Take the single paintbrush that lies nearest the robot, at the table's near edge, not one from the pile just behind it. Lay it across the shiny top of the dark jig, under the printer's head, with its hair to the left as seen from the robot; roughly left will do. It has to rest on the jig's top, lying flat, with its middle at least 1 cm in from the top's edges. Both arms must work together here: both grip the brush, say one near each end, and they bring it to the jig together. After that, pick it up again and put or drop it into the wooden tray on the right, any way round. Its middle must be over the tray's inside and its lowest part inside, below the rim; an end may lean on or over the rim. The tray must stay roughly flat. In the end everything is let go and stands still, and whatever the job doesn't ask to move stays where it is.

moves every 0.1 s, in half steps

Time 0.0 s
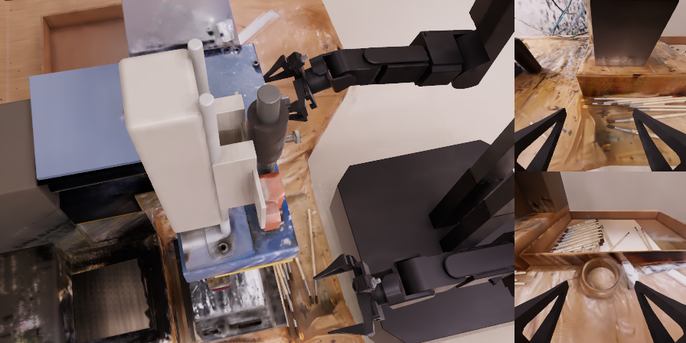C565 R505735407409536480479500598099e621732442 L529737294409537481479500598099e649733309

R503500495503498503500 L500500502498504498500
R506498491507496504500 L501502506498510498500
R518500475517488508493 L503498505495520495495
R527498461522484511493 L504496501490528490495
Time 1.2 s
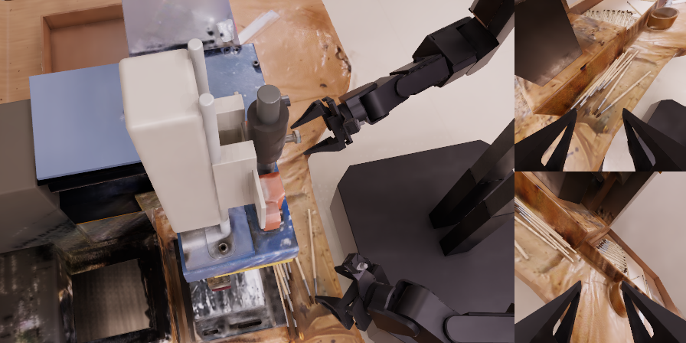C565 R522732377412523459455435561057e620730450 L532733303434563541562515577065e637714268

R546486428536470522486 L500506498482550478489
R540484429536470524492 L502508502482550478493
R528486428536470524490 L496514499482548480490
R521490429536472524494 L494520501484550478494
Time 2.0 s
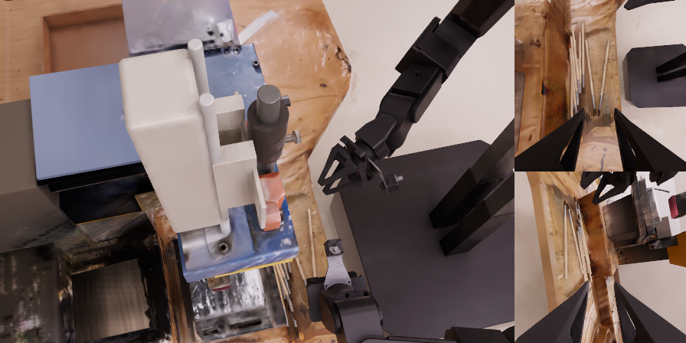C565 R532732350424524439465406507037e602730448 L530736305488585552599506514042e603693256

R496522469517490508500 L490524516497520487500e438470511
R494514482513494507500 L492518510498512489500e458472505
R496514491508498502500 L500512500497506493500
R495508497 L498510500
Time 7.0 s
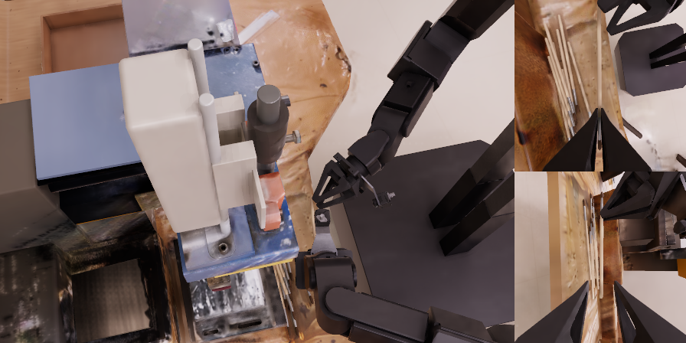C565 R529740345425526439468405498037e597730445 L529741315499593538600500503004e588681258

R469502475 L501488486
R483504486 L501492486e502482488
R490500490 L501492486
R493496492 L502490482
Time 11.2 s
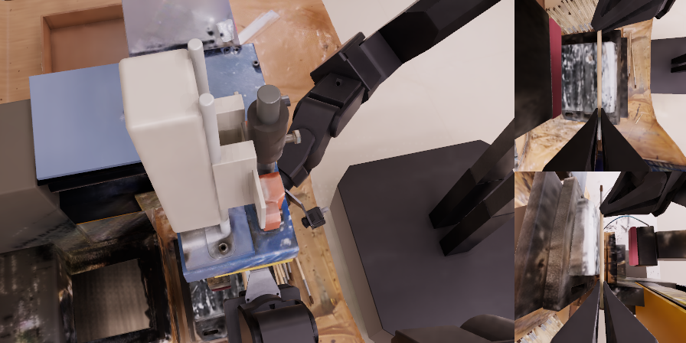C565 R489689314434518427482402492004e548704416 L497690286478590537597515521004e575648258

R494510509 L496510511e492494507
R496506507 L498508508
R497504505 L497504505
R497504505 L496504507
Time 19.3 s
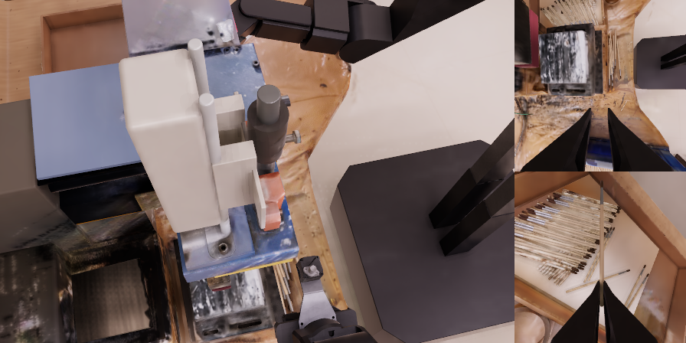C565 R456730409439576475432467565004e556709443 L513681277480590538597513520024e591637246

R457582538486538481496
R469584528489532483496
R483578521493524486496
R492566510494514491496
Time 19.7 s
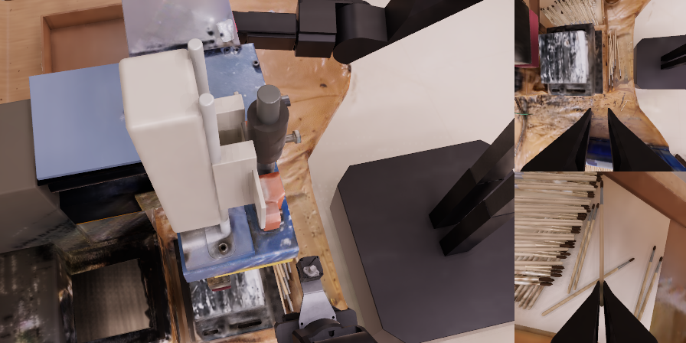C565 R449744415441579482445477580004e553707440 L513681277480590538597513520024e591637246

R494544507497510495496
R497528503497506495496
R498512498
hold
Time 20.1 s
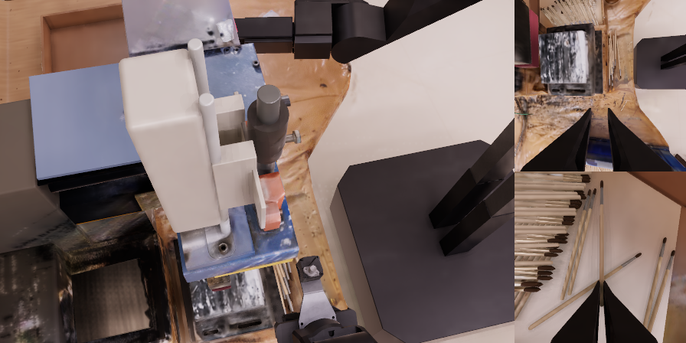C565 R449749416443580483447479582004e552706440 L513681277480590538597513520024e591637246

R498498498
R498498498
hold
R498498498
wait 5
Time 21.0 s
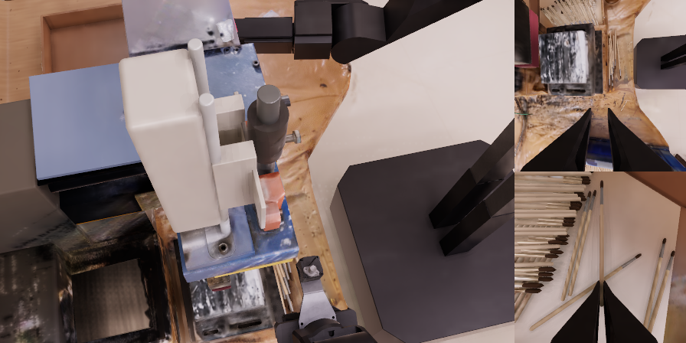C565 R448749416443580483447479582004e552706439 L513681277480590538597513520024e591637246

R500500500500500500518
R500498500500500500518
R502484500500500500518
R504468501500500500506
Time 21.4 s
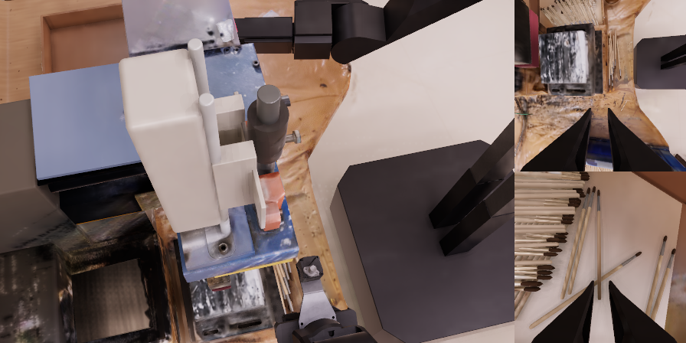C565 R449749416444581484447480582022e552706439 L513681277480590538597513520024e591637246

R517440506499500504507
R531422509498500508505
R534438513500500508500
R532458513499500506500
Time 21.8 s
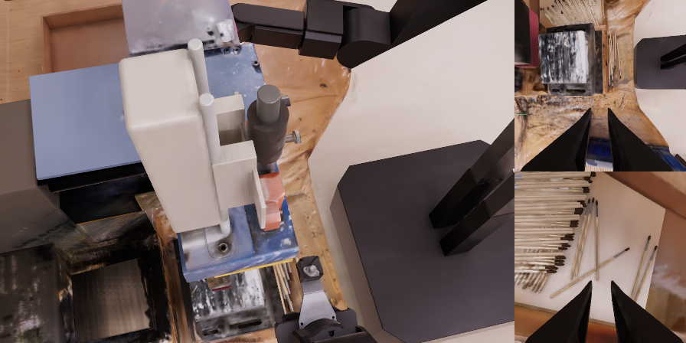C565 R454738418444581484447479583028e557710440 L513681277480590538597513520024e591637246

R517476506
R508488502
R505498497
R507498497
R506498499
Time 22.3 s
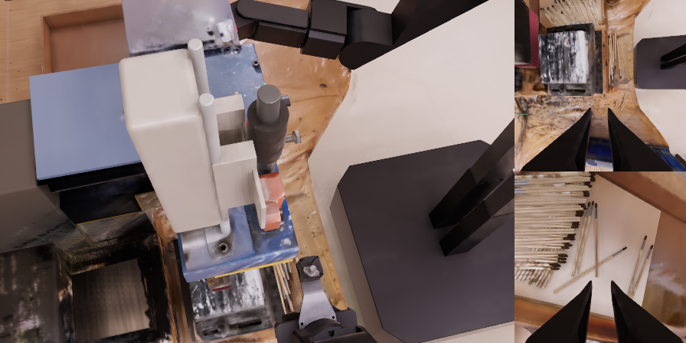C565 R455736419442580484448479583028e558711440 L513681277480590538597513520024e591637246

R506498499
R504500499
hold
hold
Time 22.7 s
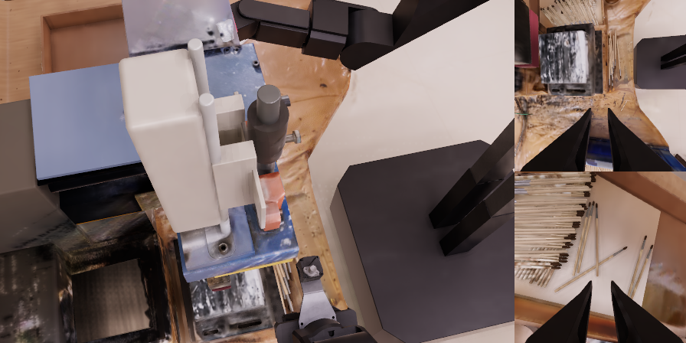C565 R456736419442580484448479583028e559712440 L513681277480590538597513520024e591637246

hold
hold
hold
hold
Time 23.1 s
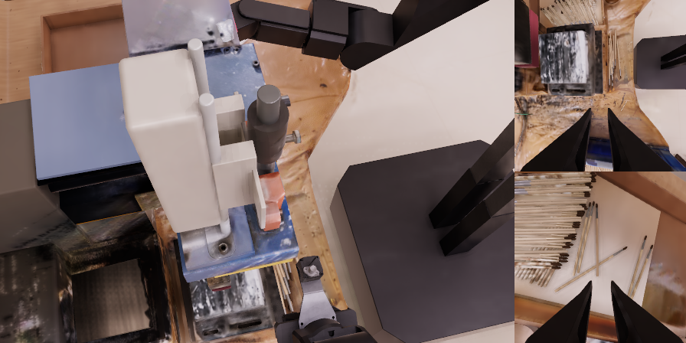C565 R456736419442580484448479583028e559712440 L513681277480590538597513520024e591637246

hold
hold
hold
hold
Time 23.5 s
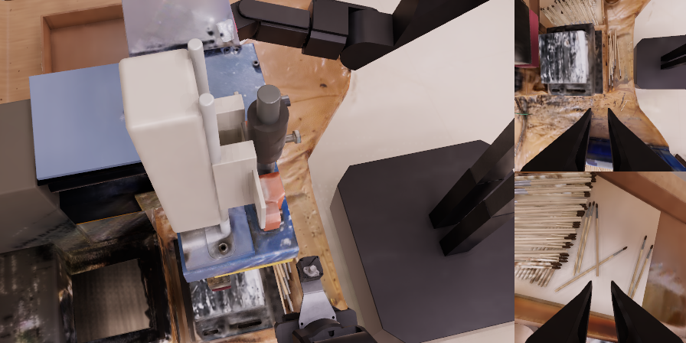C565 R456736419442580484448479583028e559712440 L513681277480590538597513520024e591637246

hold
hold
hold
hold
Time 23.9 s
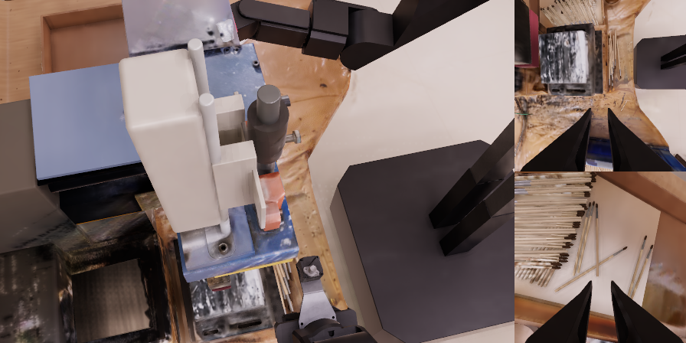C565 R456736419442580484448479583028e559712440 L513681277480590538597513520024e591637246

done
